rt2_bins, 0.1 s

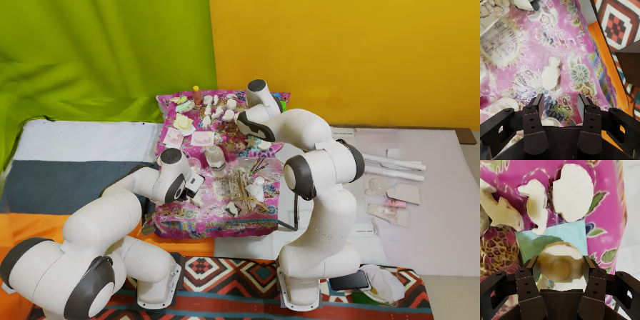R 624 -140 173, 10 -11 -99, -27 -96 8, 52. L 292 181 158, 0 0 -100, -89 46 0, 44. Camera -130 -44 1231, 48 0 -88, 1 -100 0

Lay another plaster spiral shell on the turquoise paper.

0 128 128 123 128 128 128 219 128 128 128 128 128 128 124
